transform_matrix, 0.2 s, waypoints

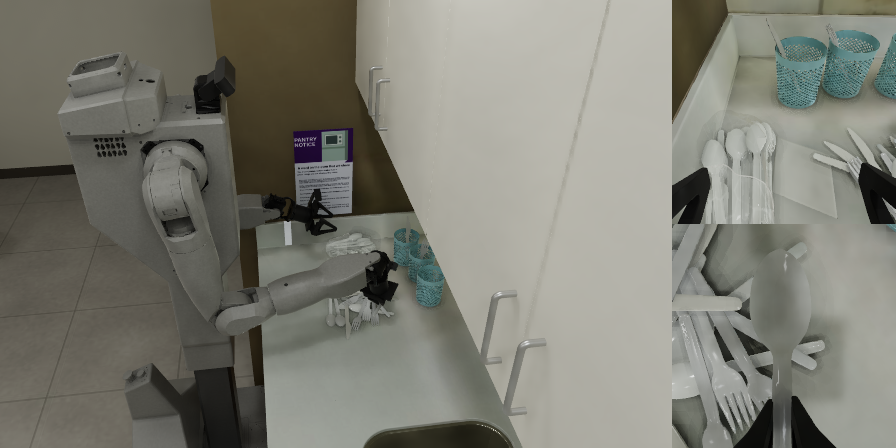R 561 -91 67, 18 26 -95, 81 -59 -1, 10. L 449 233 171, 93 -2 -37, -2 -100 1, 89. Camera 201 -1470 1340, 13 82 -56, 99 -15 0
right matrix: 0.561 0.809 0.176 0.561 0.765 -0.588 0.264 -0.091 0.317 -0.013 -0.948 0.067; gripper: 0.010
left matrix: 0.372 -0.019 0.928 0.449 0.004 -1.000 -0.022 0.233 0.928 0.012 -0.372 0.171; gripper: 0.089

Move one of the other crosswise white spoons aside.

right matrix: 0.465 0.860 0.213 0.517 0.819 -0.508 0.267 -0.091 0.337 0.050 -0.940 0.107; gripper: 0.004
left matrix: 0.372 -0.019 0.928 0.450 0.004 -1.000 -0.022 0.234 0.928 0.012 -0.372 0.174
